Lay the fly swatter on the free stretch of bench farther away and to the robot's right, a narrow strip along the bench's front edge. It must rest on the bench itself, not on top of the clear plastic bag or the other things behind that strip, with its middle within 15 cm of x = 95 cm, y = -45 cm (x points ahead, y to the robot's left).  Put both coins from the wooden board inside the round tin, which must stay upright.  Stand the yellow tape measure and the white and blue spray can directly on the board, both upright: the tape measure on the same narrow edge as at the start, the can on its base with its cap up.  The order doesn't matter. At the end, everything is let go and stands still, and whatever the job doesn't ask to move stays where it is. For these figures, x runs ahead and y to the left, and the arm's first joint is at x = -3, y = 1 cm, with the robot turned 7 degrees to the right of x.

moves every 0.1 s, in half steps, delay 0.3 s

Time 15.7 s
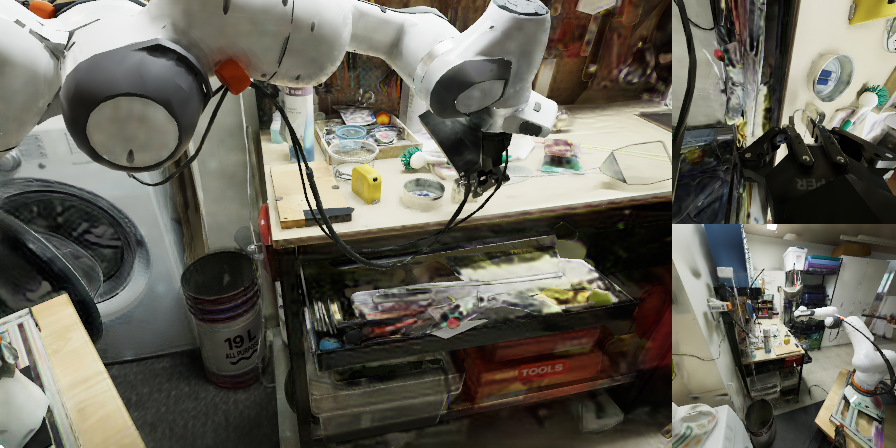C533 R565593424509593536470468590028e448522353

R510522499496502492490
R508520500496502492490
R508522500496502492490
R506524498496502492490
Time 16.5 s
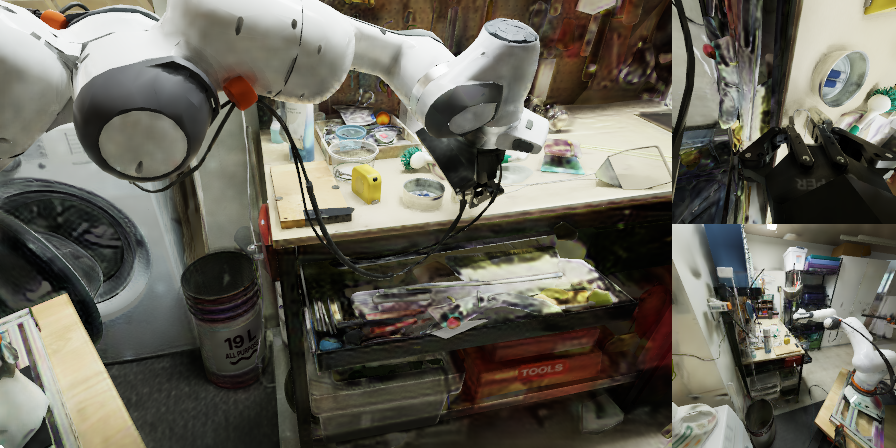C533 R565600427510592537469468589028e449525354

R508510492496502494490
R508508492496502494490
R508508492496502494490
R508506492496502494514
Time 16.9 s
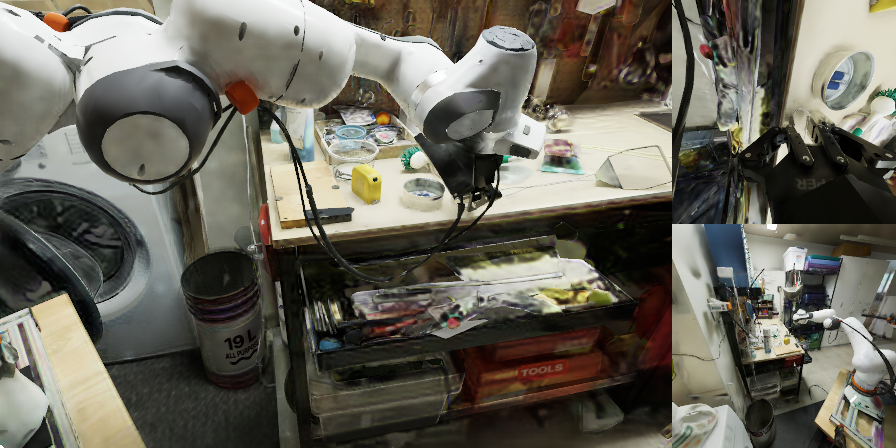C533 R565602427510592537469467589028e449526354

R508506492496502494505
R506502494496502496505
R502498494
R500496496
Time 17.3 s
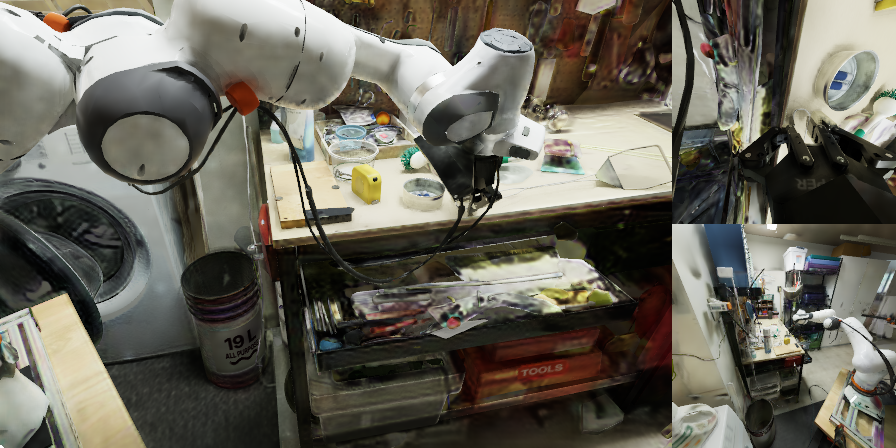C533 R566603427512592536468469590034e449526354

R500496496
R498496498
R498496498
R498496498
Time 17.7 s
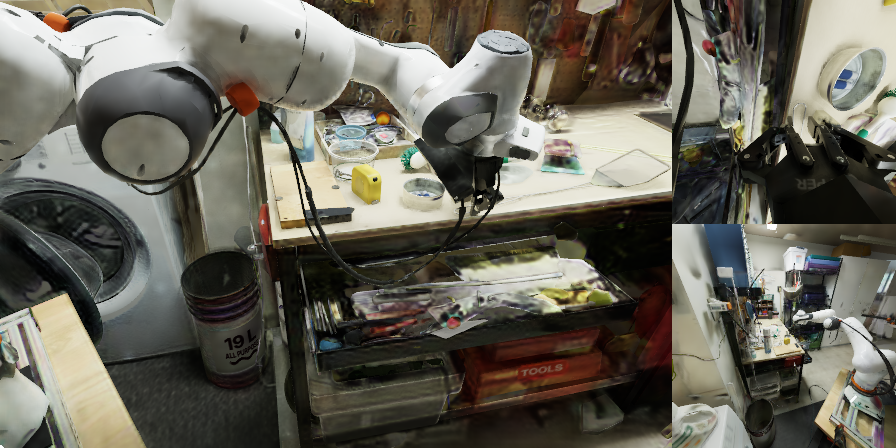C533 R567603426513593535468470590033e449526354

R496496500
R496498500
R496500500
hold
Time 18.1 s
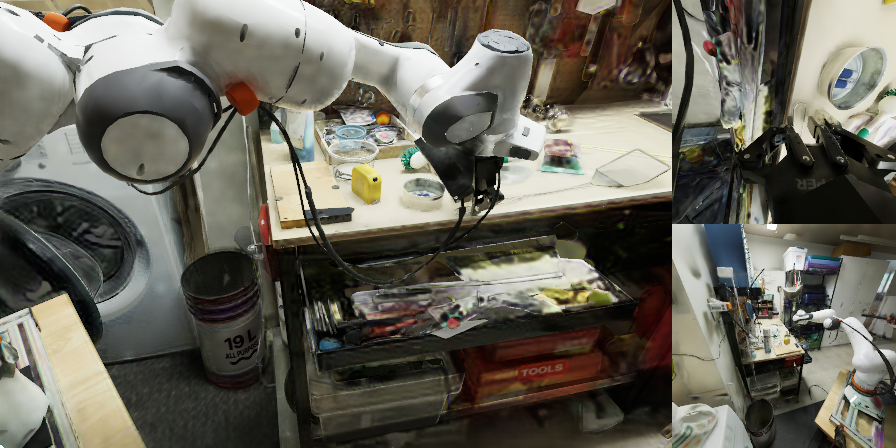C533 R567603426513593535469470590033e449526354

hold
hold
hold
hold
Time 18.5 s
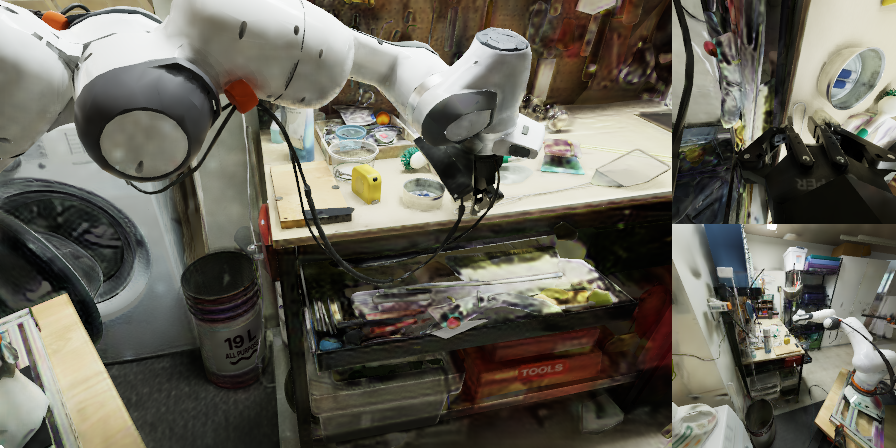C533 R566603426513593535469471590033e449525354

hold
R496476492
R493454486
R489418477
R484394469
R478370463
R474356463
R453364477500498506500
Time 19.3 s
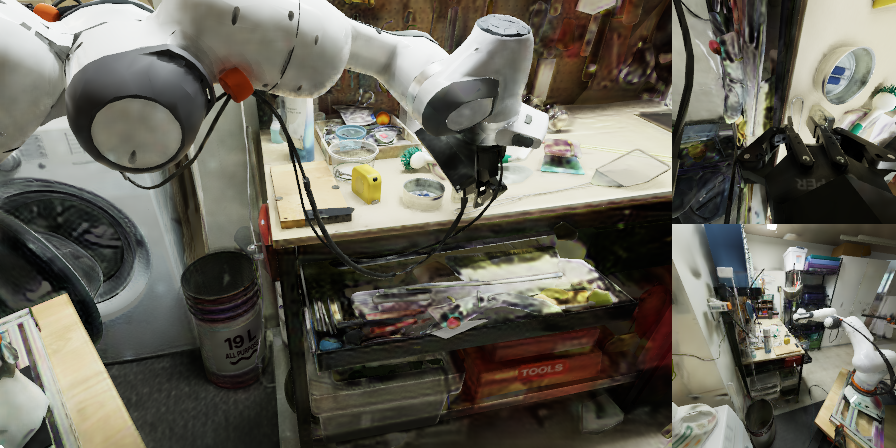C533 R567594424515593534469472591033e447521353

R431378492498498508500
R409424515495496510500
R396464530493496510500
R390494541491496511500
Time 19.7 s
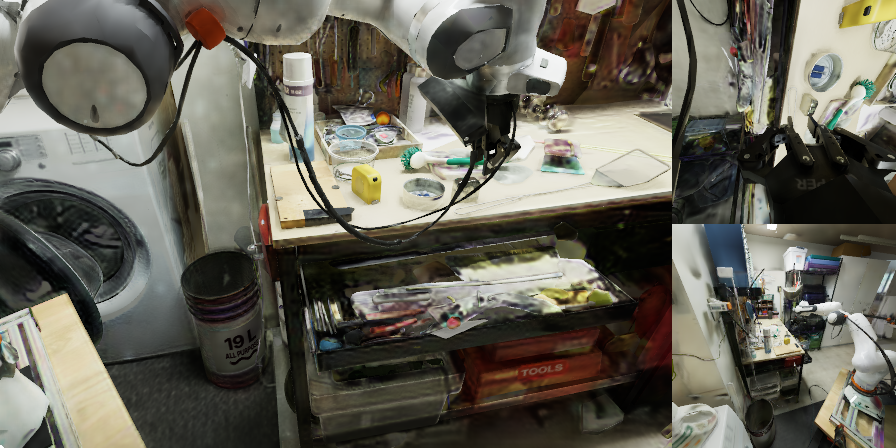C533 R564573419516593532469474591033e442511351

R414508531492498508500
R418510529490498507500
R419506527488498505500
R414504531486498505500
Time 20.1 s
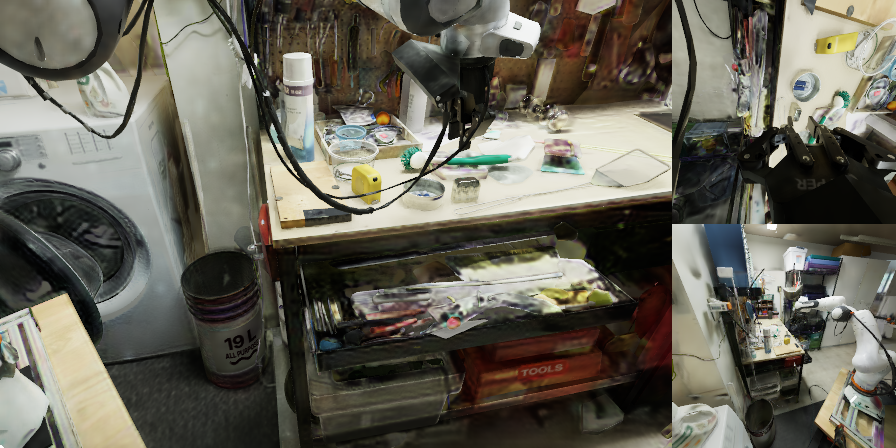C533 R552567423512595528469477592033e436502351

R431500526490498503500
R427500526488496503500
R425500524488496503500
R416502529486496505500
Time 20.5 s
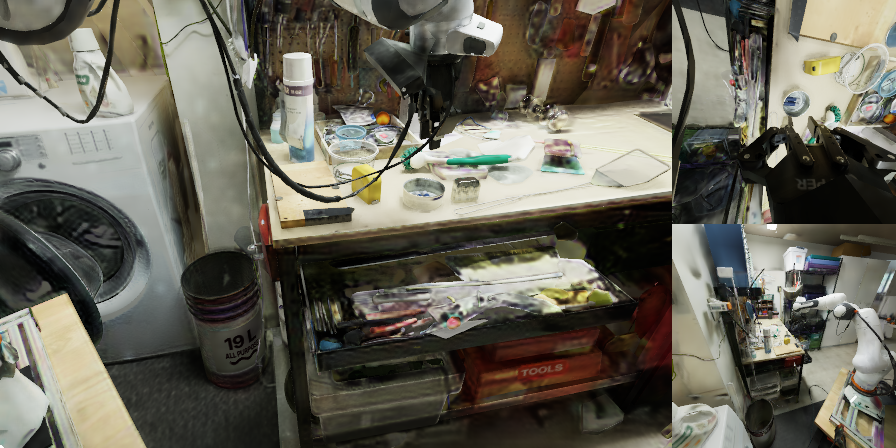C533 R540569428508597523469480593033e430496352

R431500524488498505500
R427498526488498505500
R423498527486498505500
R414498531484496505500
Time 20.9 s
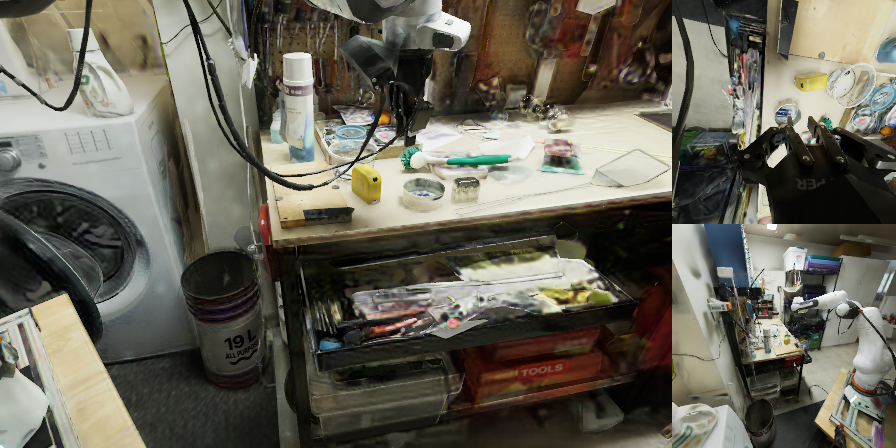C533 R528569433506598517468486594033e425492354

R429498526488496503500
R428500530488496503500
R424504529486496505500
R416508533484496505500
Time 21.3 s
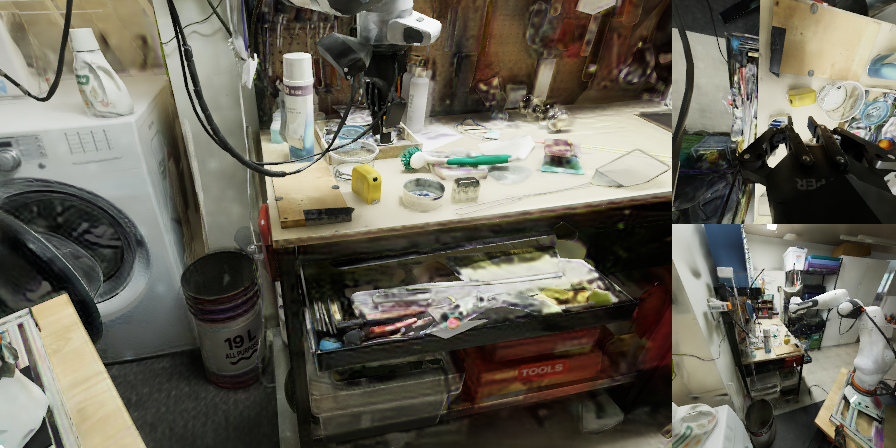C533 R517570437504599511468491594033e420489356

R434504528488496505500
R442524528490496503500
R449544523492496502500
R455554521492498502500
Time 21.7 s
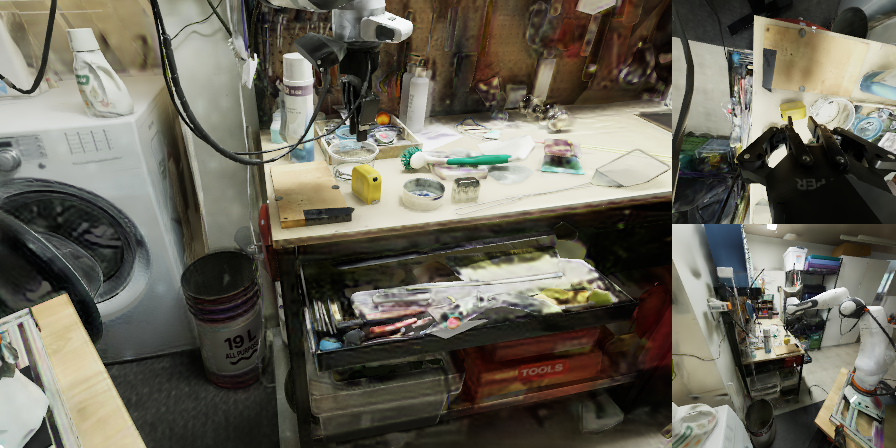C533 R506571441502600504468496595033e417488358

R469570520
R485576521
R499578522
R505560522
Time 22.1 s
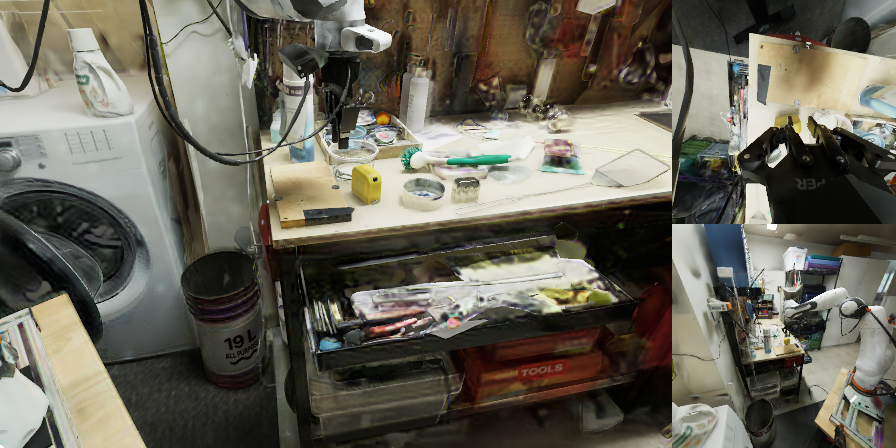C533 R500577442500600500468500595033e415487359

R509552523504496500505
R510544525506496498505
R512540527506496498500
R510538527504496498500
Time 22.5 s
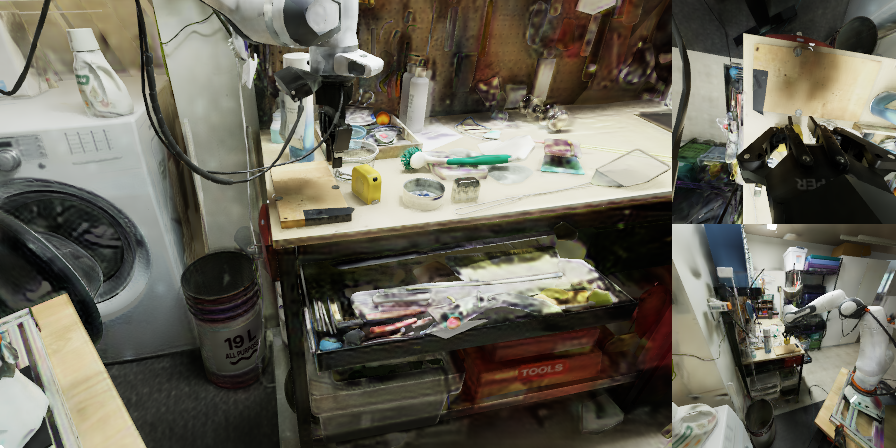C533 R497587441499600498468501595034e416488360

R510534527
R512530529
R512530529504496498500
R512528529506496498500
